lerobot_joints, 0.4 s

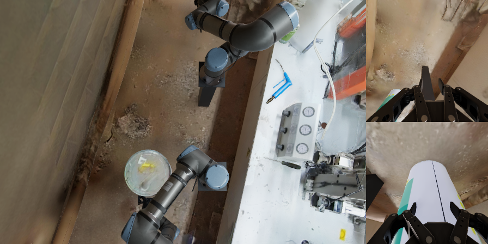R joints 143 -163 -109 -33 66 -27, -391 -427 -365, -1 66 -75, -100 2 4, 88. L joints 38 -72 -144 -64 92 26, -49 571 57, 9 -16 -98, 98 20 5, 46. Camera -165 -284 1435, 0 20 -98, 100 2 0
{"right_j1.pos": 143.3, "right_j2.pos": -163.2, "right_j3.pos": -109.2, "right_j4.pos": -32.9, "right_j5.pos": 65.9, "right_j6.pos": -27.1, "right_grip.pos": 100, "left_j1.pos": 38.1, "left_j2.pos": -72.3, "left_j3.pos": -143.6, "left_j4.pos": -64.4, "left_j5.pos": 91.7, "left_j6.pos": 26.3, "left_grip.pos": 53}

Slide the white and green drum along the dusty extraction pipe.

{"right_j1.pos": 143.3, "right_j2.pos": -163.2, "right_j3.pos": -109.2, "right_j4.pos": -32.9, "right_j5.pos": 65.9, "right_j6.pos": -27.1, "right_grip.pos": 100, "left_j1.pos": 69.7, "left_j2.pos": -86.0, "left_j3.pos": -146.4, "left_j4.pos": -50.8, "left_j5.pos": 96.5, "left_j6.pos": 40.2, "left_grip.pos": 27}
